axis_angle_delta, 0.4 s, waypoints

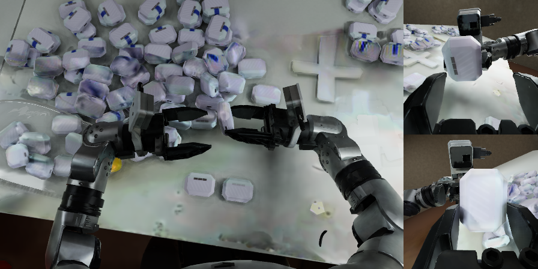R 280 -50 134, 15 98 16, 91 -8 -40, 43. L 266 -1 143, 1 -100 7, -95 2 32, 63. Camera 83 15 732, 28 -2 -96, -8 -100 0

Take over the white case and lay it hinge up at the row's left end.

right position: -1.0 0.8 1.6; rotation: 0.99 -0.04 -0.12 11.6; gripper: 0.0
left position: 1.0 -0.5 1.8; rotation: -0.83 0.46 0.32 12.1; gripper: 6.4
